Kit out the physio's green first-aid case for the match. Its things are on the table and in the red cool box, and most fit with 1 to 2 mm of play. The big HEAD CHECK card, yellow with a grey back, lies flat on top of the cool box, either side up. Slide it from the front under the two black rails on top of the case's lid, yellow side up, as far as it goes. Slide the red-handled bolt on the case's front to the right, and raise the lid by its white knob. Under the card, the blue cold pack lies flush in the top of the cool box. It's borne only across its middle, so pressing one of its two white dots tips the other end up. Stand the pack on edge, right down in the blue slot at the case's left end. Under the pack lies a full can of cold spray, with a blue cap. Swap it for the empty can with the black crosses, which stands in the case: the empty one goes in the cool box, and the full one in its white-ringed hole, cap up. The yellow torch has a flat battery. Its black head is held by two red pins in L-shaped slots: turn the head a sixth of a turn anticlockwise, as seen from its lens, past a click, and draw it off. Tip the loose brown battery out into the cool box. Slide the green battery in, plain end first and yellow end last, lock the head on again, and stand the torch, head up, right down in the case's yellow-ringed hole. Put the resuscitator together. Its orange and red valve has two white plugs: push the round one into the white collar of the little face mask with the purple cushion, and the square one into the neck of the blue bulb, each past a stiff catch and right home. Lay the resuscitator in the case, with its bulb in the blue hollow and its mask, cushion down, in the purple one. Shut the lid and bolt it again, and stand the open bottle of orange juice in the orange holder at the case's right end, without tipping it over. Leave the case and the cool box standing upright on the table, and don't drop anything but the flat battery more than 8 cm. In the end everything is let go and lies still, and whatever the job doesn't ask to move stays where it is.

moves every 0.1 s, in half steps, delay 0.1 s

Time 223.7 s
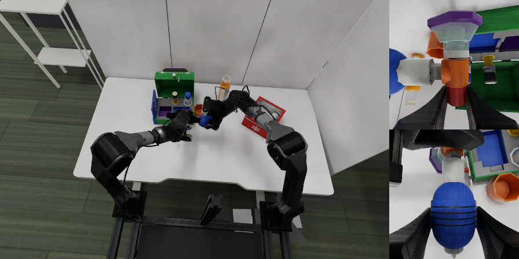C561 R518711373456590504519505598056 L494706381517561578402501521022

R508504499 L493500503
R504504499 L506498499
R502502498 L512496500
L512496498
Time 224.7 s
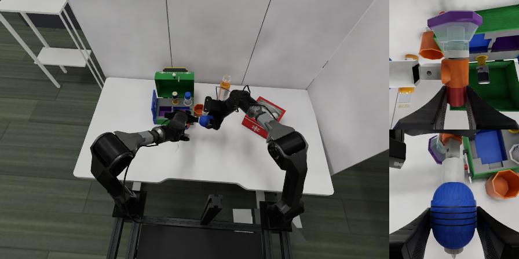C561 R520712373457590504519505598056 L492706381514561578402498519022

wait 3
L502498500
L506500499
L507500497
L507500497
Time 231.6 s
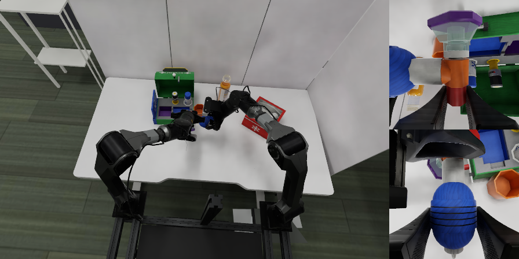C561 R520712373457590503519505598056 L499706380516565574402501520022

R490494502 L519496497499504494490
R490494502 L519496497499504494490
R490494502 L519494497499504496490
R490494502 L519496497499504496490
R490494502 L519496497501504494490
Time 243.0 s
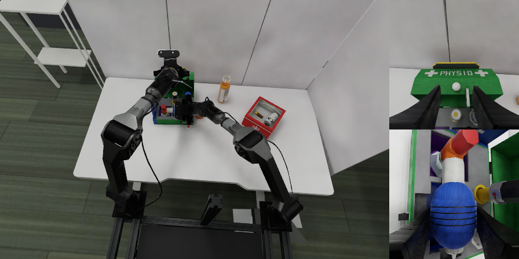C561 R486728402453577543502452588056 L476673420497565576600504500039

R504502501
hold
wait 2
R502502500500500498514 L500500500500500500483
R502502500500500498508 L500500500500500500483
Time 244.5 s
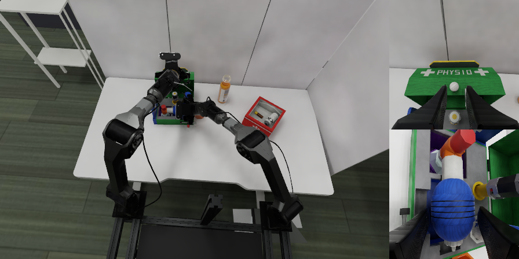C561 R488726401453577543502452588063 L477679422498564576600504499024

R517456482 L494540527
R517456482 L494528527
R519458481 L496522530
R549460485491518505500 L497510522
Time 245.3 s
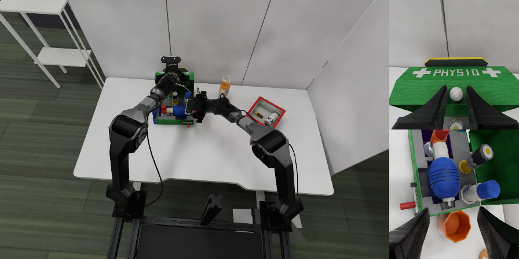C561 R505714397458578546523460589063 L477688428497565576600505500024

R629454528483578534500 L495498505
R624446539488582539500 L497498504
R616440550494582542500
R608432561499578544500
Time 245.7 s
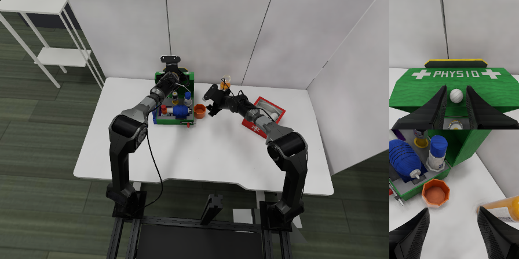C561 R527707400467577555566477572063 L476687428497565576600504500024

R601428568503574547500
R584432571507564546500
R569430577512556542500
R536456568512534528500
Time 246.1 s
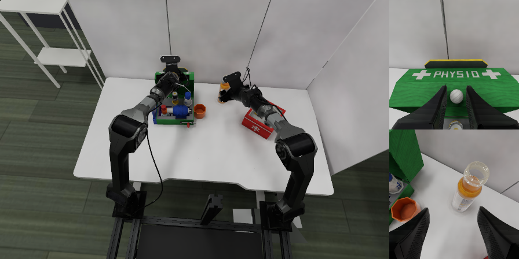C561 R543698410475570567592497538063 L476687428497565576600504500024

R511488558508518515500
R497512536503504505500
R493518517
R495508509
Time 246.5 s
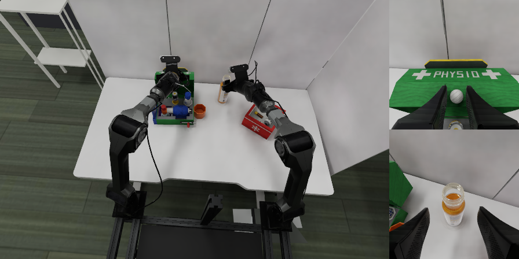C561 R546694417476565573596505527063 L476687428497565576600504500024

R497502508
R497502508
R497502508
R497502506
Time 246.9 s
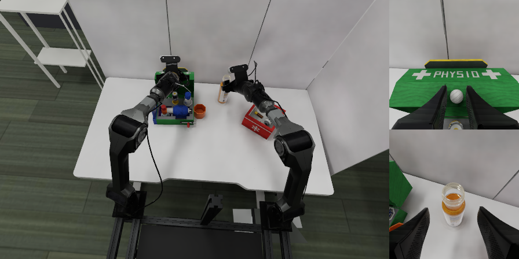C561 R546695418476564573596505527063 L476687428497565576600504500024

R497502504
hold
hold
hold
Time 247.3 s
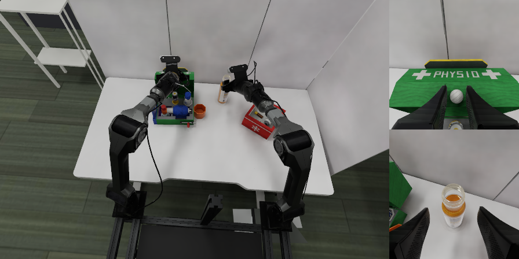C561 R546695419476564573596505527063 L476687428497565576600504500024

hold
L500500500500500500495
L500500500500500500495
L500500500500500500492
L500500500500500500492
L500500500500500500493
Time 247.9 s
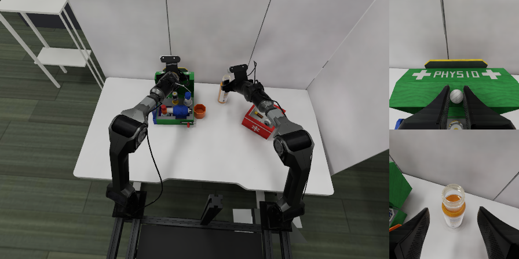C561 R546695419476564573596505527063 L476687428497565576600504500016

L500500500500500500493
L500500500500500500495
L500500500500500500506
L503500482498500500500
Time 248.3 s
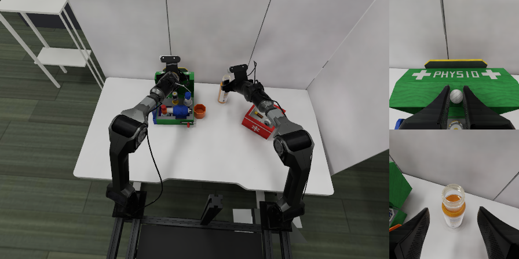C561 R546695419476564573596505527063 L476687428497565576600504500016

L507500467494502499500
L503506440490500499500
L502512419488500500500
L502520407486498500500
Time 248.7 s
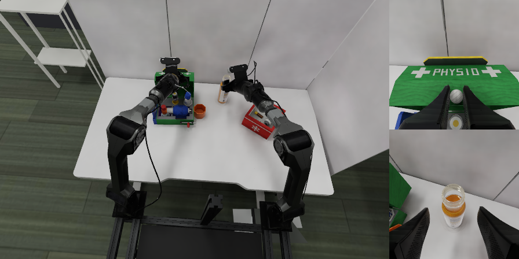C561 R546695419476564573596505527063 L477687424498566575600504499016

L502528405484498500500
L502538409484498500500
L502544409484498502500
L501552413484498502500
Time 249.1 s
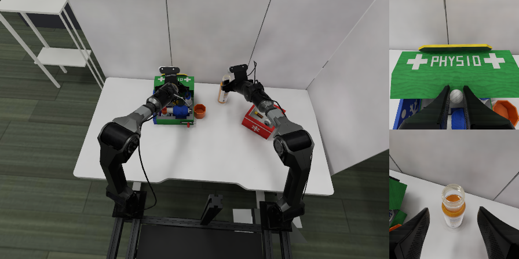C561 R546695419476564573596505527063 L477690410498571571600504499016

L501560415482498501500
L502568421482498501500
L501574425484498500500
L502580434484500500500
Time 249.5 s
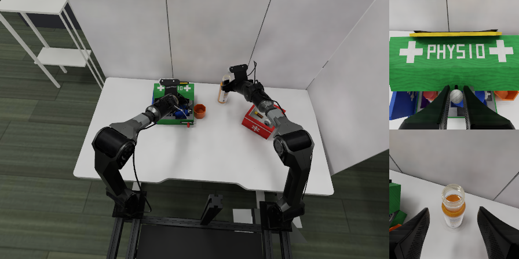C561 R546695419476564573596505527063 L477698398498576565600504499016

L501586439484500500500
L502588450484500500500
L500590458486500500500
L501586468488498500500
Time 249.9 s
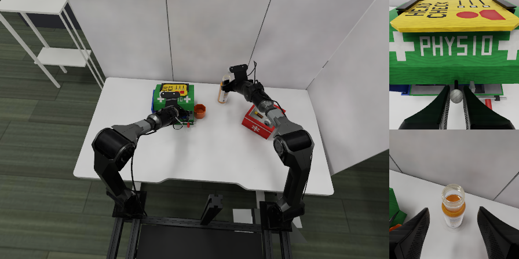C561 R546695419476564573596505527063 L477710389498581559600504499016

L499578478490498500500
L500558488492500501500
L499542494
L501530496496500499500
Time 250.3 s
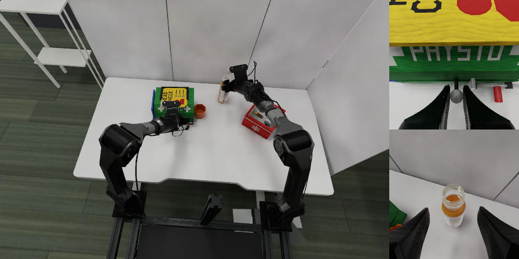C561 R546695419476564573596505527063 L477722385497584554600504499016

L500526498
L500516498
L500508500
hold
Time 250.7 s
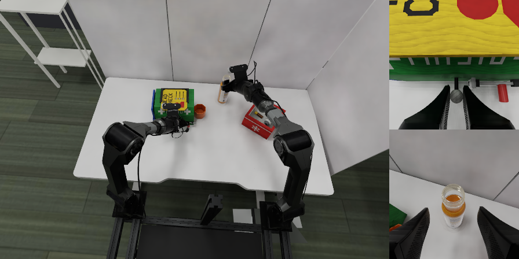C561 R546695419476564573596505527063 L477726385497585552600504499016

hold
hold
L500500500500500500514
L500500500500500500508
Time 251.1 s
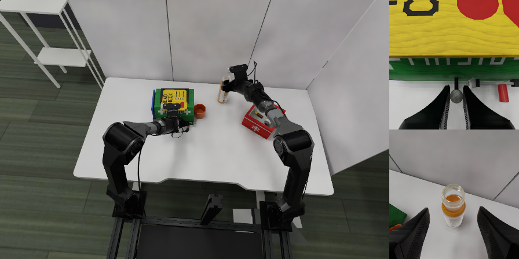C561 R546695419476564573596505527063 L477726385497585553600504499018

hold
hold
hold
hold
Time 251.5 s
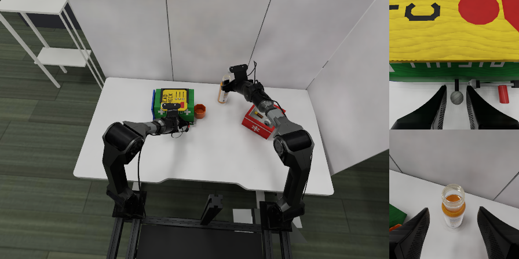C561 R546695419476564573596505527063 L477726385498585553600504499024

hold
L499490492
L502482484
L512460475
L519442470
L551450469500492500500
L581464474502484500500
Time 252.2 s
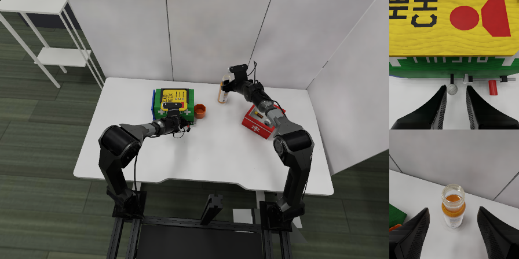C561 R546695419476564573596505527063 L479720382498585553600503499024

L586506479504482499500
L574546481504482501500
L539562494502486502500
L517556507501492504500
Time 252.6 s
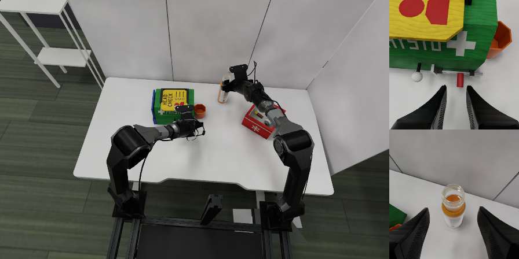C561 R546695419476564573596505527063 L493722379494584554600502507024

L503540519
L501532522
L501528522
L499524522
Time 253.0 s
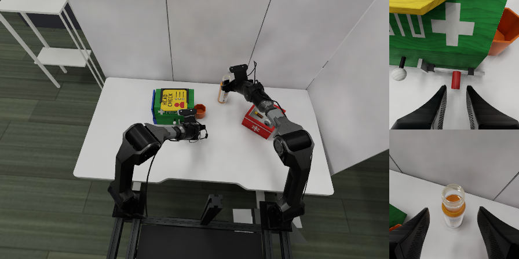C561 R546695419476564573596505527063 L494729380492584554599504509024

L492516515
L484510510
L479506505
L472506500
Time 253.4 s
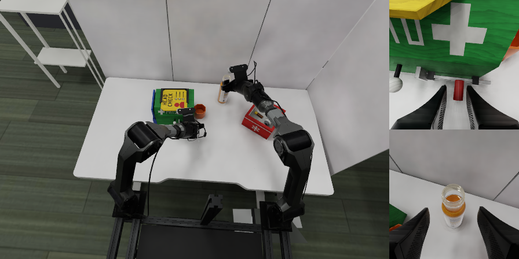C561 R546695419476564573596505527063 L492731383492583555599503510024

L468504497
L466502497
L466502497
L470502496
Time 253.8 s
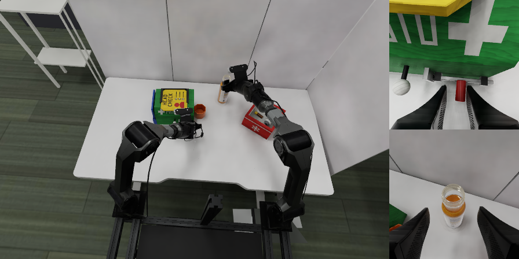C561 R546695419476564573596505527063 L490732383493583555600503508024

L476502496
L482500497
L495496491
L506492487
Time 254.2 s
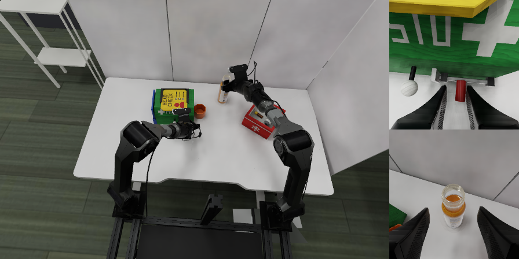C561 R546695419476564573596505527063 L488732383493583555600502508024

L505478481
L504466474
L501470480
L498482488
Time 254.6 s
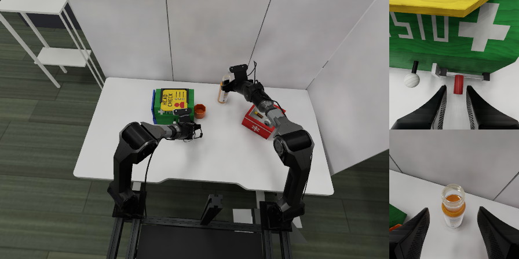C561 R546695419476564573596505527063 L489729381493583555600502510024

L495492491
L495496493
L495496493
L495496493
